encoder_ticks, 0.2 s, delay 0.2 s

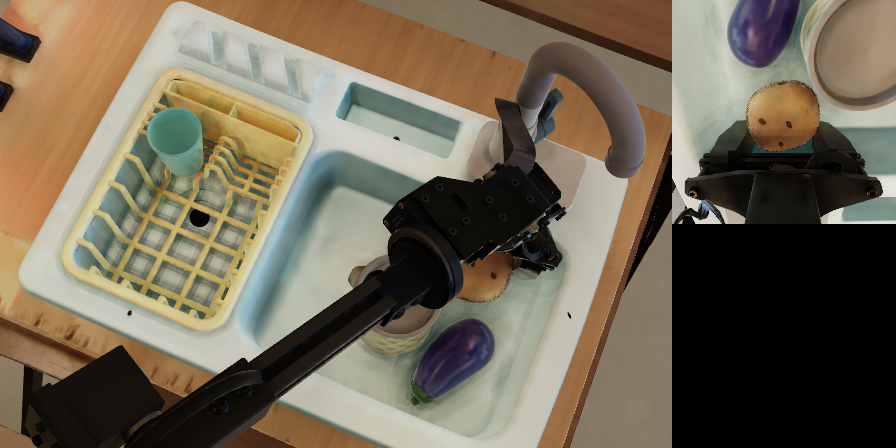R joints -30 21 -5 6 61 -29, 363 -194 63, 18 -1 -98, 7 100 0, 49. Camera 120 -164 741, 30 11 -95, 35 -94 0
1711,2285,1993,2115,2745,1718,49

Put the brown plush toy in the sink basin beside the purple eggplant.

1714,2277,2000,2116,2735,1709,50
